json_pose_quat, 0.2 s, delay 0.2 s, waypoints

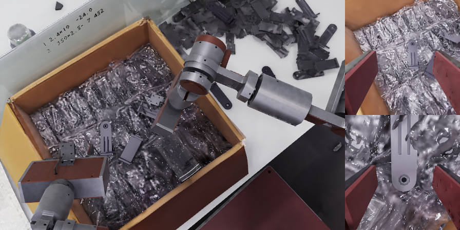R 596 2 139, 23 11 -97, 43 -90 0, 52. L 610 232 299, 50 -37 -78, -59 -80 0, 51. Base. Camera 344 187 1102, 23 -20 -95, -65 -76 0
{"right": {"position": [0.596, 0.002, 0.139], "rotation": [0.027, -0.967, -0.221, -0.124], "gripper": 0.052}, "left": {"position": [0.610, 0.232, 0.299], "rotation": [0.101, 0.897, -0.296, 0.313], "gripper": 0.051}, "base": [0.000, 0.000, 0.000]}

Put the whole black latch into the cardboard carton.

{"right": {"position": [0.584, -0.027, 0.219], "rotation": [0.022, -0.977, -0.170, -0.130], "gripper": 0.059}, "left": {"position": [0.609, 0.233, 0.300], "rotation": [0.100, 0.897, -0.297, 0.311]}, "base": [0.000, 0.000, 0.001]}
